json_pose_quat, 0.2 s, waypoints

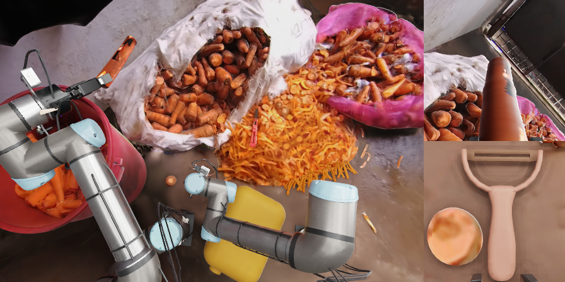R 200 224 29, 0 0 -100, -36 -93 0, 34. L 434 481 621, 71 -59 -37, -21 -68 70, 42. Camera 128 146 1226, 25 3 -97, 10 -99 -1
{"right": {"position": [0.200, 0.224, 0.029], "rotation": [0.002, -0.983, 0.185, 0.000], "gripper": 0.034}, "left": {"position": [0.434, 0.481, 0.621], "rotation": [0.392, 0.826, 0.065, 0.400], "gripper": 0.042}}

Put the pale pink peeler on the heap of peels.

{"right": {"position": [0.205, 0.220, 0.017], "rotation": [0.000, -0.983, 0.184, -0.001], "gripper": 0.033}, "left": {"gripper": 0.002}}
